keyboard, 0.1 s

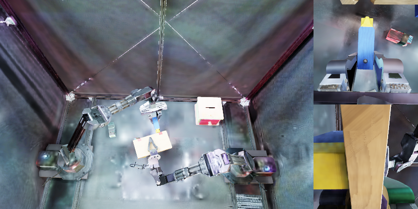R -10 1070 329, -26 -1 96, 1 -100 -1, 15. L 15 1102 448, 12 91 -39, -95 -1 -30, 22. Camera 1221, 2 89 45, 100 -2 0

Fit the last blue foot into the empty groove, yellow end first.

R> x15 L> r1 x15
